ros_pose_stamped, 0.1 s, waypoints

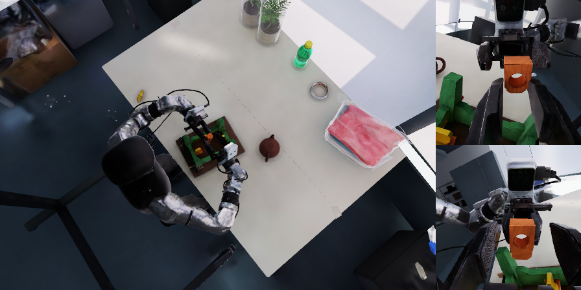R 271 -12 187, 4 99 14, 94 1 -35, 53. L 266 5 174, -1 -100 1, -94 1 35, 24. Camera 107 -282 1257, 15 21 -97, 79 -61 -1
right_pose: {position: {x: 0.2712, y: -0.0120, z: 0.1867}, orientation: {x: -0.548, y: -0.361, z: -0.442, w: 0.612}}
right_gripper: {position: 0.0533}
left_pose: {position: {x: 0.2659, y: 0.0047, z: 0.1742}, orientation: {x: 0.576, y: -0.404, z: 0.405, w: 0.584}}
left_gripper: {position: 0.0237}

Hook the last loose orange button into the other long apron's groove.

right_pose: {position: {x: 0.2706, y: -0.0102, z: 0.1853}, orientation: {x: -0.550, y: -0.360, z: -0.438, w: 0.613}}
right_gripper: {position: 0.0534}
left_pose: {position: {x: 0.2662, y: 0.0049, z: 0.1737}, orientation: {x: 0.578, y: -0.406, z: 0.404, w: 0.582}}
left_gripper: {position: 0.0000}
